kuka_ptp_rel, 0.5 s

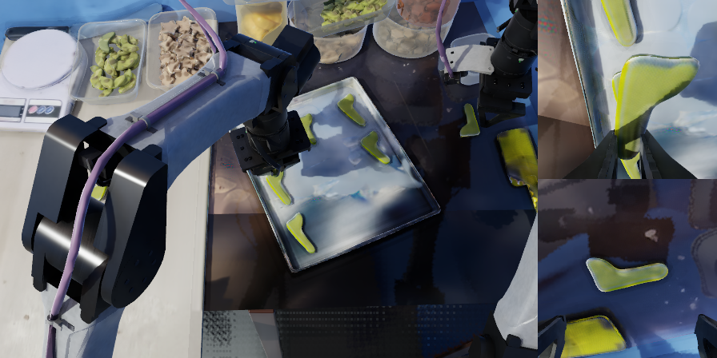R joints -20 132 109 -66 0 -89, 417 -407 47, 0 0 -100, 93 -37 0, 83. L joints -39 130 106 -62 1 -48, 350 -36 56, 4 -5 -100, 16 -99 6, 13. Camera -3 -3 688, 47 -3 -88, -15 -99 -5

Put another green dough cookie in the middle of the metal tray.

R: PTP_REL {A1 0.00, A2 0.15, A3 0.43, A4 -0.37, A5 -0.02, A6 0.24}
R: GRIP(83.8)
L: PTP_REL {A1 -5.17, A2 11.21, A3 19.69, A4 -8.04, A5 -0.04, A6 -13.40}
L: GRIP(0.0)
